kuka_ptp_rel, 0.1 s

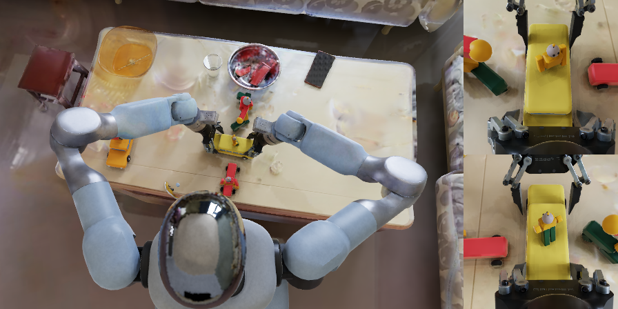R joints 8 35 -62 102 41 -39 -33, 434 -107 47, 10 43 -90, 97 -23 0, 64. L joints -31 -64 93 -84 -50 19 39, 457 -9 26, -8 -39 -92, -98 22 -1, 86. Camera -12 -42 1298, 31 -1 -95, -2 -100 0

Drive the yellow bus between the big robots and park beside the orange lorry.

R: GRIP(58.0)
L: PTP_REL {A1 0.03, A2 -0.32, A3 0.07, A4 0.24, A5 -0.01, A6 0.24, A7 0.07}
L: GRIP(75.8)
